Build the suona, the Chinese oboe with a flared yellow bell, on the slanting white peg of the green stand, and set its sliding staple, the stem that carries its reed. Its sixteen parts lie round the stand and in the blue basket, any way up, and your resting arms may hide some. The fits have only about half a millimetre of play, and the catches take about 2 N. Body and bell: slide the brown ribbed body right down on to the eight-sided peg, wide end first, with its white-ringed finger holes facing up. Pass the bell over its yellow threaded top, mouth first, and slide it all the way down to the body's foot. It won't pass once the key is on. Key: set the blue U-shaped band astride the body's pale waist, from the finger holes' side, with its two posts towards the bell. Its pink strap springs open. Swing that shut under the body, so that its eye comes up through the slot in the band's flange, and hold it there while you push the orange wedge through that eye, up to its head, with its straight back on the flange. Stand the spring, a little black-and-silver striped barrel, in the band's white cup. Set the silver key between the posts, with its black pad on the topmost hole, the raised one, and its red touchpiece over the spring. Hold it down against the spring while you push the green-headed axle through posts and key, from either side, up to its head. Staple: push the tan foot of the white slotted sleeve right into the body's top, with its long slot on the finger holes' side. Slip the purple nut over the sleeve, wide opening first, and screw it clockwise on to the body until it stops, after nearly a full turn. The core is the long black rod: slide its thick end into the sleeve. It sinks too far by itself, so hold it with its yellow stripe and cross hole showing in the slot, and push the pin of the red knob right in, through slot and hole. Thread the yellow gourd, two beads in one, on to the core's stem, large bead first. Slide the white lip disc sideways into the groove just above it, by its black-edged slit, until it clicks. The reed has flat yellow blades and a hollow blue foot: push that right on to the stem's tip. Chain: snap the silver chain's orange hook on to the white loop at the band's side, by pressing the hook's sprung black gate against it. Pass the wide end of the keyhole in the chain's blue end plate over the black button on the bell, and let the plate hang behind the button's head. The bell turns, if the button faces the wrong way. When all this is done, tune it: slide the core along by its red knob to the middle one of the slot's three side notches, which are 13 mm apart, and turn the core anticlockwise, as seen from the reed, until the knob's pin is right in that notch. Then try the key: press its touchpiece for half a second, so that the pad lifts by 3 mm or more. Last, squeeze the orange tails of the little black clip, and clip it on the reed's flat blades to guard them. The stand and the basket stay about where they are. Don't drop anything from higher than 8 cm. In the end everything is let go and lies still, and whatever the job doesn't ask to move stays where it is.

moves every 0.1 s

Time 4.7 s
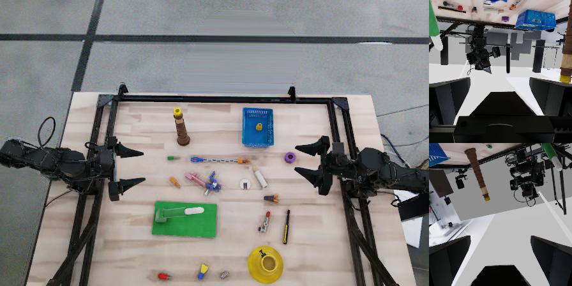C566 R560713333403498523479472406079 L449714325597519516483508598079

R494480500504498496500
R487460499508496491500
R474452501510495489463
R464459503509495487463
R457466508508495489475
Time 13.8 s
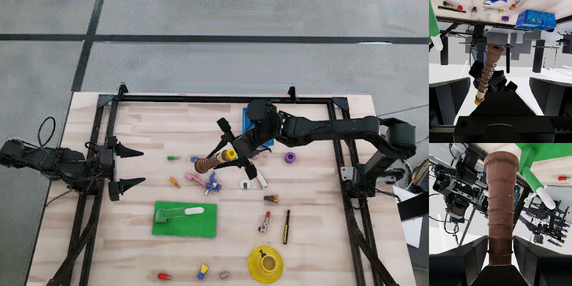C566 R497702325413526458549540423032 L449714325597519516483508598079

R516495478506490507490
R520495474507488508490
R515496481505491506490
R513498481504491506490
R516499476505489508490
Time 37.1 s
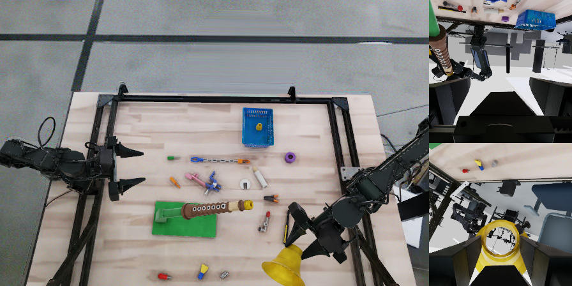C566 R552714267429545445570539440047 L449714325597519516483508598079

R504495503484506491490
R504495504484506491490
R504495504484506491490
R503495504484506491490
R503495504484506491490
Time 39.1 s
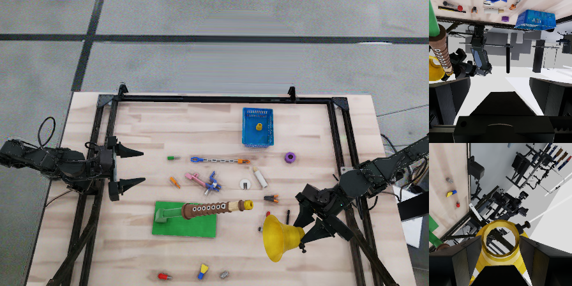C566 R554705274426526438523423441047 L449714325597519516483508598079

R497493505484505491490
R496493506483505491490
R496494506484505491490
R496494506484506491490
R496493506483506491490
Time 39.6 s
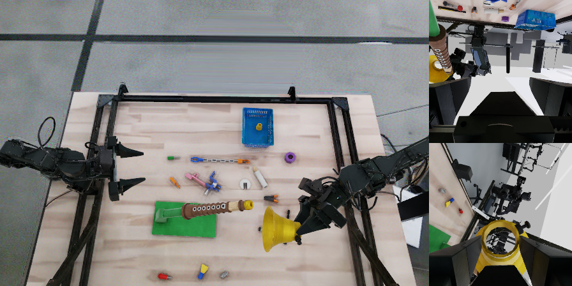C566 R552701276423521439504407464047 L449714325597519516483508598079

R495493507483505491490
R494493508483505491490
R494493507483505492490
R494492507483505492490
R494493508483505492490
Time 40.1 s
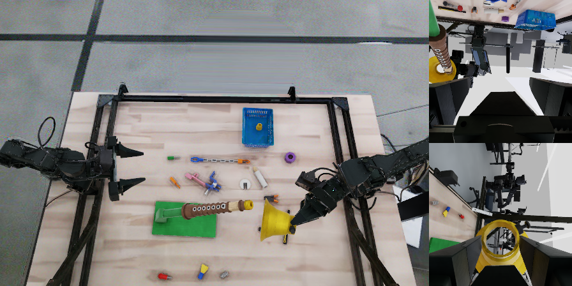C566 R549698280420515442487401493047 L449714325597519516483508598079

R493493509483506491490
R494492508483505492490
R493493508483505492490
R493492509482504492490
R494492509482504493490
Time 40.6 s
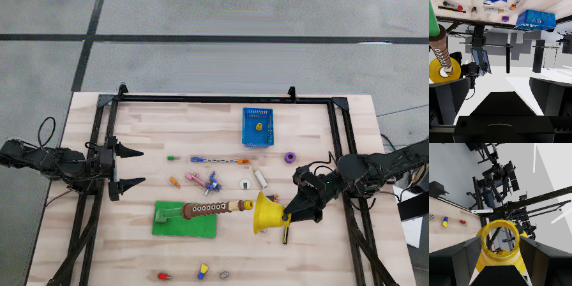C566 R546694284417510446475405520047 L449714325597519516483508598079

R494492509482504493490
R494492508482504493490
R494493510482504493490
R495492510482504493490
R495492509482503493490
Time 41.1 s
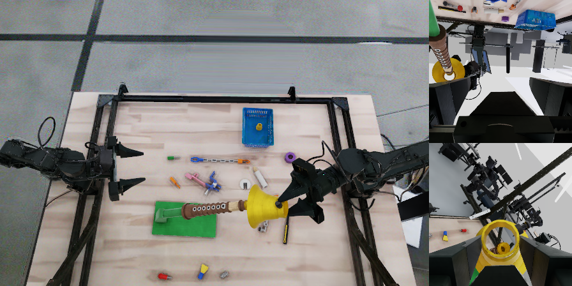C566 R543690289413504450466422553047 L449714325597519516483508598079

R495493509482503493490
R496495506489502497490
R498498502496501499490
hold
hold
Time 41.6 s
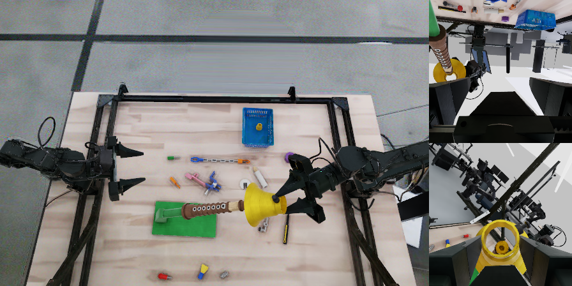C566 R541688290412502452464432563047 L449714325597519516483508598079

R499497504493501498490
R497493508485502496490
R497495506488501496490
R499499502496500498490
hold
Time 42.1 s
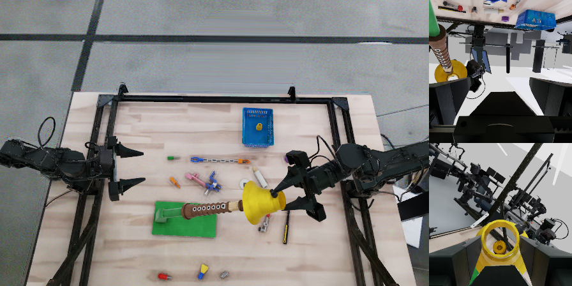C566 R540687293411499454463442573047 L449714325597519516483508598079

hold
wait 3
R491507499499499502490
R483515498497499503490
R476520499
R474520501
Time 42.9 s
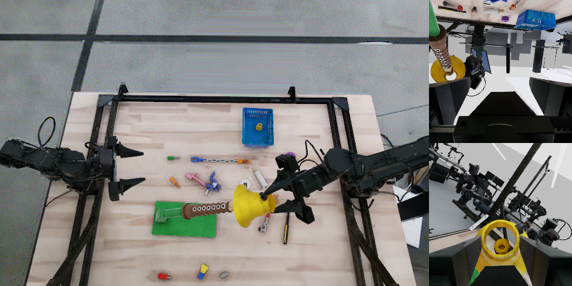C566 R533692292412496453463443574047 L449714325597519516483508598079

R471520501
R469520501
R481512501
R481512501
R475517501
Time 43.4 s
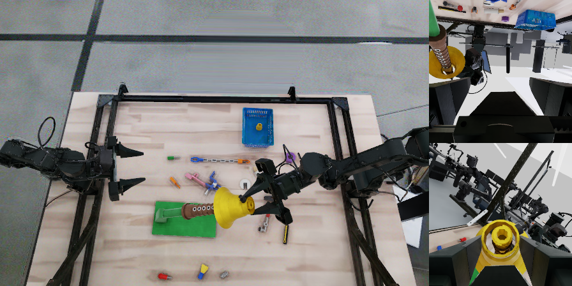C566 R521701293412496453463443574047 L449714325597519516483508598079

R479513501
R479514501
R473518501
R479514501
R479513501
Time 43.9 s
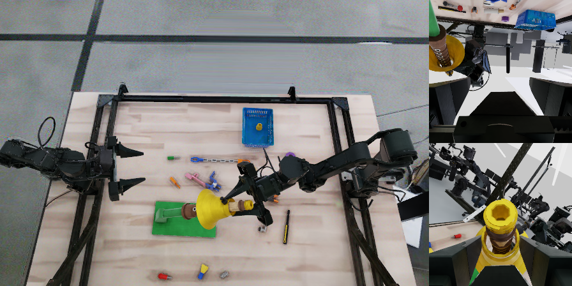C566 R510709293412496453463443574047 L449714325597519516483508598079

R473517501
R479514501
R481513501500500501490
R479514500
R478513500
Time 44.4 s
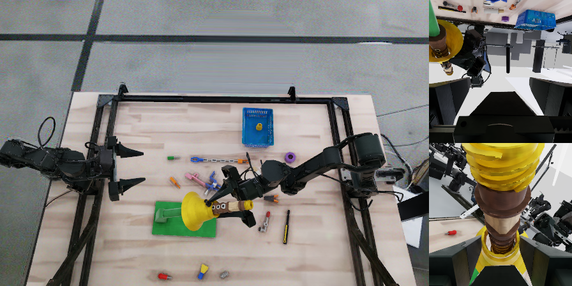C566 R499716294412496453464443574047 L449714325597519516483508598079

R488508500
R491507501
R490507501
R489507500
R491506500
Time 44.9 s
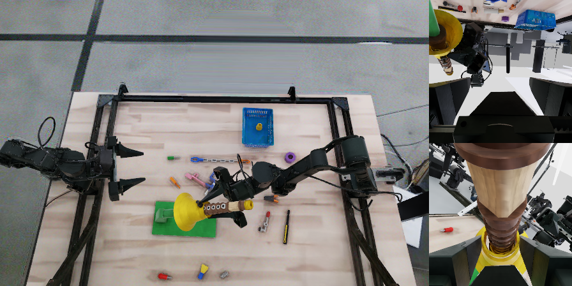C566 R493720294412496453464443574047 L449714325597519516483508598079

R493505500
R495504500
R495503501
R496503500
R495504500
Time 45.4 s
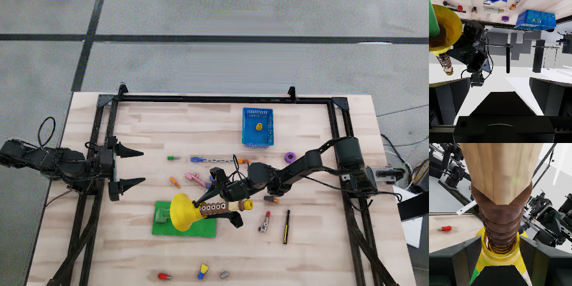C566 R491722294412496453464443574047 L449714325597519516483508598079

R496504500
R497502500
hold
hold
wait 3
R499501500502499500490
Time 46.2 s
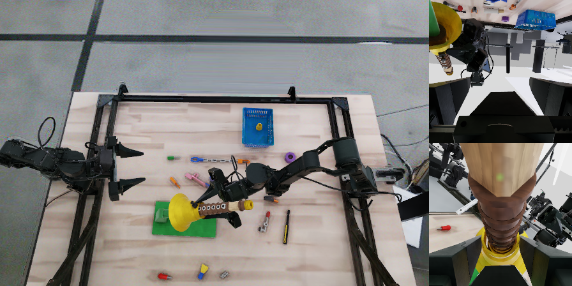C566 R490722294412496453463443573047 L449714325597519516483508598079

R498501500503498500490
R497501500504498500490
R497502499504499500490
R495503500503499500490
R494503500
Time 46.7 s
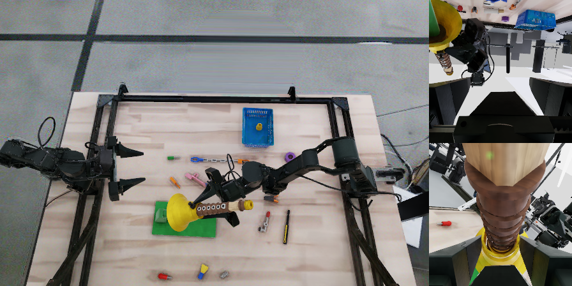C566 R488723294413498450462439569047 L449714325597519516483508598079

R493504500
R493504499
R494504500
R496503501
R497503500
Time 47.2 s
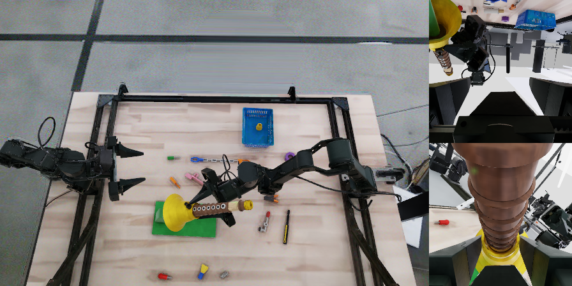C566 R486725294413498450462439569047 L449714325597519516483508598079

R496503499
R496504499
R496504500
R496503501
R498502501
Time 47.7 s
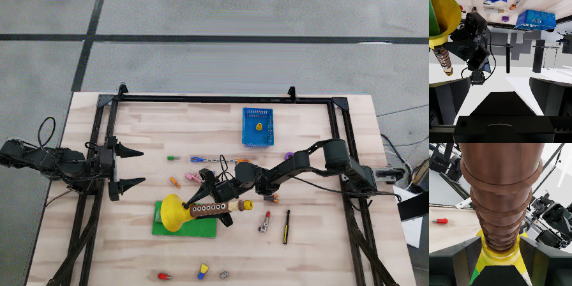C566 R484726294413498450462439569047 L449714325597519516483508598079

hold
hold
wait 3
R500500499501500500514
R500501500501500500512
R500500500500500500511
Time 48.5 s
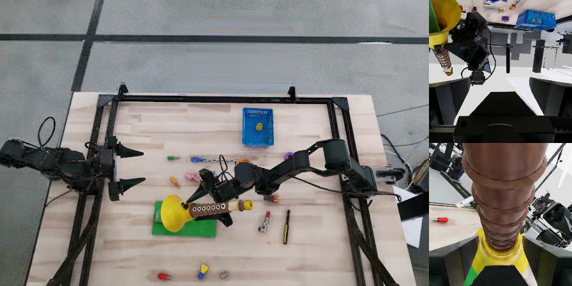C566 R484727294413499450462438569057 L449714325597519516483508598079

hold
hold
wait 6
R509501505
R519502511
R522501514
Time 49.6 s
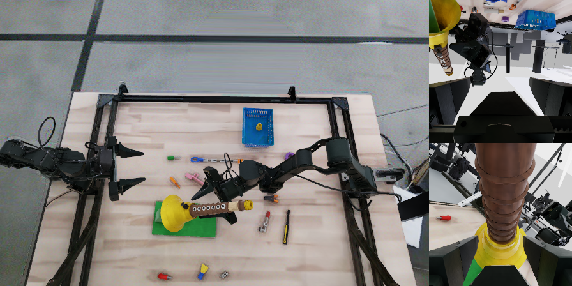C566 R488727297413499450461438569058 L449714325597519516483508598079

R520500514501501500500
R507495521505504503500
R495490527508506506500
R489486532510507507500
R489485534510508506500
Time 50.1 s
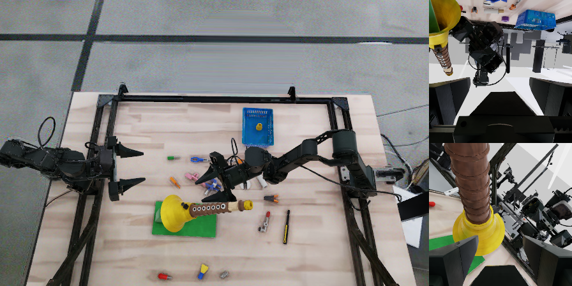C566 R489723309410497457471429564058 L449714325597519516483508598079

R491488528509507505500
R493488528509507505500
R493487531510508506500
R494487531509508506500
R495487531509507505500
